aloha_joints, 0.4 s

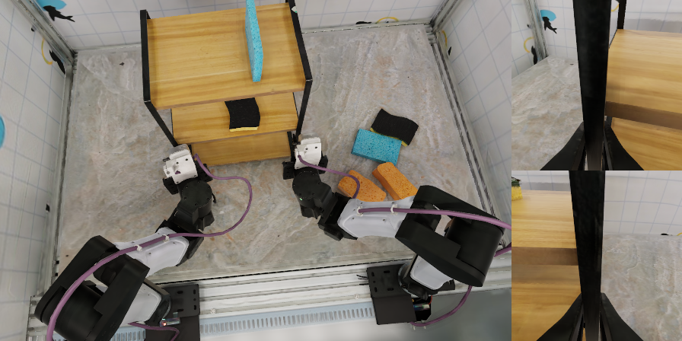R joints 53 103 34 52 48 12, 347 -65 129, 98 5 -19, 5 -100 2, 12. L joints -37 89 18 56 -50 -13, 340 218 138, 95 25 -16, 26 -97 2, 13. Camera 28 58 873, 32 -2 -95, -9 -100 -1
[-0.650, 1.548, 0.306, 0.977, -0.872, -0.220, 0.13, 0.922, 1.805, 0.595, 0.912, 0.844, 0.210, 0.13]

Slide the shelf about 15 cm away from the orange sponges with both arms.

[-0.470, 1.477, 0.198, 1.043, -0.719, -0.143, 0.00, 1.014, 1.886, 0.770, 0.801, 0.931, 0.248, 0.00]
